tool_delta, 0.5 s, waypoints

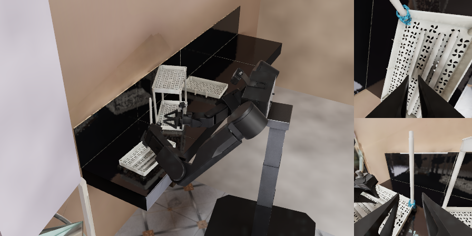R -59 1211 1763, -100 1 7, 7 0 100, 47. L -143 1294 1624, -21 90 38, 92 32 -23, 18. Base. Camera 1380, 0 56 83, 100 0 0

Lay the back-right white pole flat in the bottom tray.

R500498562499498500489 L522485518499524466482 B500500500
